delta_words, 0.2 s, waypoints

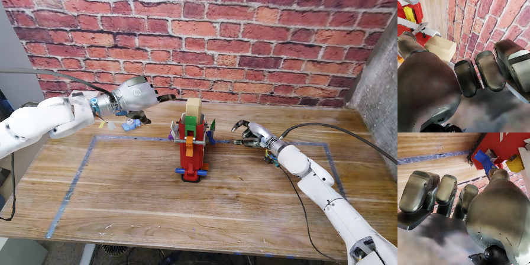R 134 745 665, -84 49 23, -24 3 -97, 38, tips -2 -137 247, -1 -185 249, 12 -136 156, 36 -137 150, 50 -146 133. L -130 541 604, 15 77 62, 72 -52 46, 93, tips -54 120 230, -54 228 225, -16 150 130, 6 152 125, 21 163 111. Camera 880, 0 74 68, 100 0 0

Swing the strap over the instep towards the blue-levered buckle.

R left 17 down 23 away 14 tipaway 1 tipright 5 open 1m500500500r500500500 L left 24 down 19 away 21 tipnear 6 ccw 6 tipright 5 open 3t500500500i500500500m500500500r500500500
